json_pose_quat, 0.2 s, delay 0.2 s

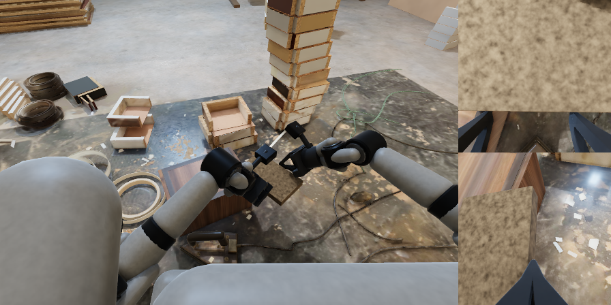R 520 -101 211, 38 59 -71, 67 -71 -22, 0. L 445 -14 196, 35 -41 -84, -74 -67 1, 69. Base. Camera 65 61 740, 69 0 -72, 0 -100 -1
{"right": {"position": [0.520, -0.101, 0.211], "rotation": [0.231, -0.873, -0.306, -0.301], "gripper": 0.000}, "left": {"position": [0.445, -0.014, 0.196], "rotation": [0.120, 0.878, -0.388, 0.255], "gripper": 0.069}, "base": [0.000, 0.000, 0.000]}

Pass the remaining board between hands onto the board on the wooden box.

{"right": {"position": [0.524, -0.053, 0.210], "rotation": [0.231, -0.874, -0.306, -0.300]}, "left": {"position": [0.449, 0.035, 0.195], "rotation": [0.120, 0.878, -0.386, 0.257], "gripper": 0.070}, "base": [0.000, 0.000, -0.002]}
